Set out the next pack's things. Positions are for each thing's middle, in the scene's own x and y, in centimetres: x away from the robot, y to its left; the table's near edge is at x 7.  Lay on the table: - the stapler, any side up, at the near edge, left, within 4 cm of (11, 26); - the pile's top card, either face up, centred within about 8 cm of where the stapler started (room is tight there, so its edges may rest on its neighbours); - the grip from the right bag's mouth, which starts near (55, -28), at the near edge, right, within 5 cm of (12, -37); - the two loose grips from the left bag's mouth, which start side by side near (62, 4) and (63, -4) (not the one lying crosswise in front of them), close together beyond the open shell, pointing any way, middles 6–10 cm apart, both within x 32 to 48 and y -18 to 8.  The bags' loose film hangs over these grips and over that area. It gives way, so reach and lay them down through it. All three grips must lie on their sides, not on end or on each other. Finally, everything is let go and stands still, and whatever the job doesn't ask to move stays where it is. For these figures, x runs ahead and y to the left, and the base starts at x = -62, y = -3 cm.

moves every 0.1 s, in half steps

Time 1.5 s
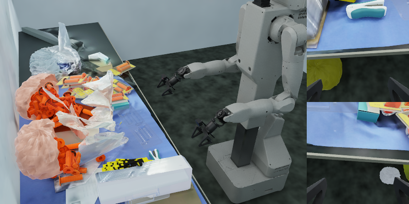C534 R510804730422560482466484593089e656774775 L560806594429562468468512594089e701774651 E500544

R519488513508482494500 L499496515494518492500 B500500502
R539478527514464490500 L501492528487534483500
R552466550522452487500e481462667 L503486527482542479500
R556466569528450487500e471444689 L504480508480540478500
R567464562529442483500e460424702 L500480511480542478500
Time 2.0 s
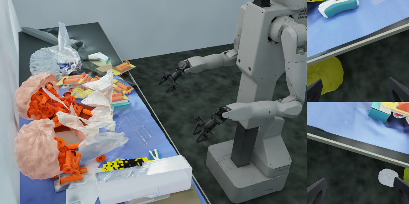C534 R517799734432566470444479580089e653769794 L561806603432571483499522597089e704770634 E500544

R579458553530434481500e448402711 L500480519480544478500
R586454562533428478500e438378722 L501480522480546478500e490454378
R593450571536420477500e426352731 L500480519480546478500e482446379
R602444579541414474500e415326733 L498476516478546477500e470442381
R611440582544408473500e407302732 L497474514480546478500e461438389
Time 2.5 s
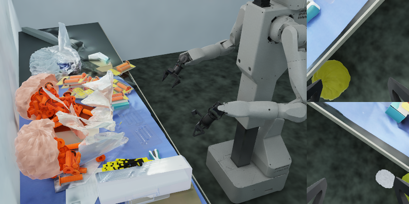C534 R525794740446575461423475559089e646758818 L562805614444583498542530586089e701760609 E500544

R620436585547400470500e398280727 L495470509480544480500
R628432592549394469500e393260717 L492470504481540483500
R627436592549398469500e396262697 L495470507481540483500
R624438593547402468500e402266675 L496470511483540483500
R608448583542416472500e416294646 L498470512483542483500
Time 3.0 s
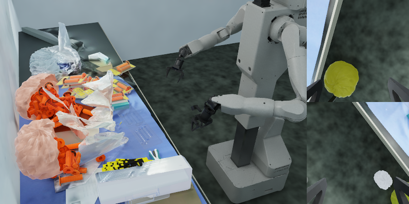C534 R534788745464583457408475530089e638741837 L565803620462592504575528560089e690746589 E500544

R593456573537430475500e431324618 L497468509483544483500
R577466564531446479500e444356591 L517458525485540482500
R558474552524460485500e459388566 L534446542485538482500
R538482537517474489500e474424544 L563434550488532485500e497466471
R518492521510488495500e486458522 L583430547490528486500e518470473
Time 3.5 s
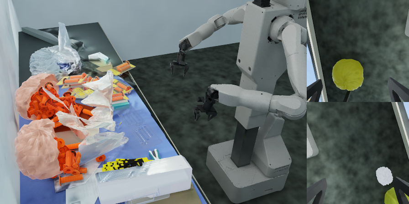C534 R544783754483591463402482501089e630722850 L575792630479598502594519529089e683735580 E500544

R501498509 L601436544493526485500
R503502497 L614446544491526482500
R503500497 L604440537491524484500
L594432535492524487500
L576442531493520491500
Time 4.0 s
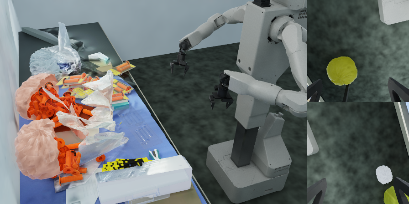C534 R545784755483592464402482500089e630720851 L603778642496600499600504507089e687726573 E500544

L565454527494516492500
L545470518496512494500
L528478510497508497500
L508488503
L500494500e494488494
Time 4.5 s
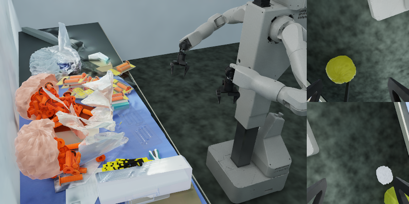C534 R545784754483592464402482500089e630720851 L612773646500600496600500499089e687723570 E500544

Le496490494
L497496497
L495496496
hold
hold
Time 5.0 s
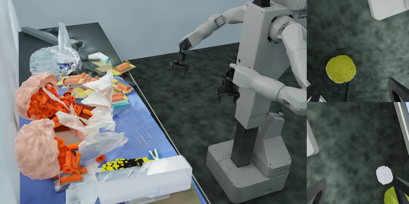C534 R545784754483592464402482500089e630720850 L612773646500600496600500499089e686722570 E500544

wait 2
B505500500
B510501500
B515501500
B518502500
B520502500
B520503500
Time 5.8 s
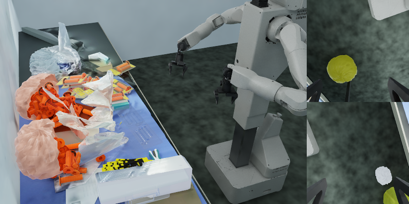C534 R541784753483592464402482500089e626720849 L608773644500600496600500499089e682721568 E500544

B520503500
B520503500
B520503500
B520503500
B520503500
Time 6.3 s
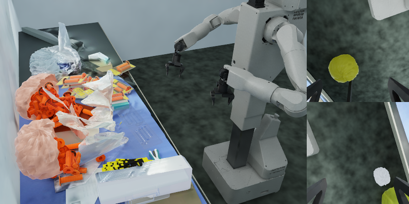C534 R535784750483592464402482500089e620720846 L602773642500600496600500499089e677721565 E500544

B519503500
B519503500
B519503500
B520503500
B520502500
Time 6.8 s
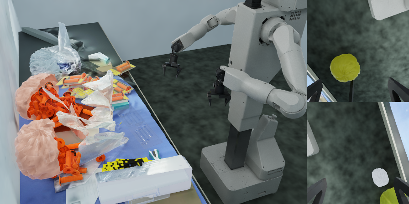C534 R530784748483592464402482500089e615720844 L596773639500600496600500499089e671721563 E500544

B520502500
B520503500
B520503500
B520503499
B520503500
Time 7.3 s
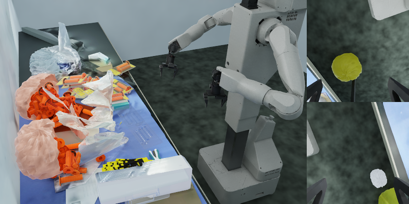C534 R524784745483592464402482500089e609720841 L591773636500600496600500499089e665721560 E500544

B520503500
B519503500
B519503500
B519503500
B519503500
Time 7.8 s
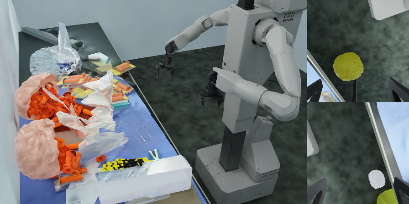C534 R518784743483592464402482500089e603720839 L585773634500600496600500499089e660721558 E500544

B520503500
B520503500
B520503500
B520503500
B520503500
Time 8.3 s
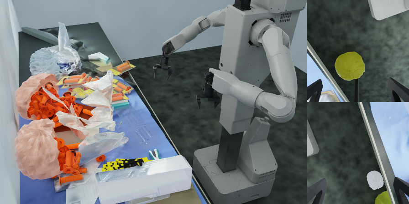C534 R513784740483592464402482500089e598720836 L579773631500600496600500499089e654721555 E500544

B520503500
B520503500
B520503500
B520503500
B519503500
